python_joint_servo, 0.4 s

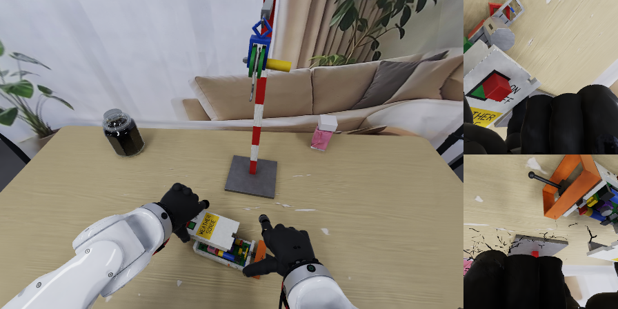R joints -109 -59 55 -126 -78 37 26, 330 -92 103, 19 55 -81, -94 35 1, 92, tips -33 -80 211, -17 -211 208, -4 -128 129, 4 -129 100, 23 -132 101. L joints 86 -56 -56 -113 91 -9 -34, 415 113 100, 1 1 -100, 94 -34 1, 68, tips -41 112 201, -23 200 197, -21 139 96, -6 135 87, 10 128 81. Camera 161 -12 621, 68 1 -74, 0 -100 -1
right.servo_j([-1.895, -1.029, 0.955, -2.200, -1.367, 0.645, 0.455])
right.gripper.move(0.092)
right.move_thumb(-0.033, -0.080, 0.211)
right.move_index(-0.017, -0.211, 0.208)
right.move_middle(-0.004, -0.128, 0.129)
right.move_ring(0.004, -0.129, 0.100)
right.move_little(0.023, -0.132, 0.101)
left.servo_j([1.510, -0.972, -0.986, -1.977, 1.587, -0.164, -0.598])
left.gripper.move(0.068)
left.move_thumb(-0.041, 0.112, 0.201)
left.move_index(-0.023, 0.200, 0.197)
left.move_middle(-0.021, 0.139, 0.096)
left.move_ring(-0.006, 0.135, 0.087)
left.move_little(0.010, 0.128, 0.081)

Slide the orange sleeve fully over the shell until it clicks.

right.gripper.move(0.094)
right.move_index(-0.017, -0.210, 0.208)
left.servo_j([1.528, -1.012, -0.924, -1.996, 1.650, -0.131, -0.622])
left.gripper.move(0.025)
